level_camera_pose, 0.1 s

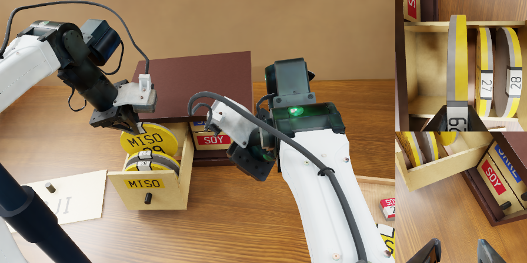R -6 471 406, -46 71 54, 57 -24 79, 26. L -217 486 512, 31 95 4, -8 6 -99, 12. Camera 700, -12 71 70, 99 16 0
R499618352454571554557476579026 L446622378531595504492506401012

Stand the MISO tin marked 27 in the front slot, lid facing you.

R498618352454571554557476579026 L446625378530595500492503400000
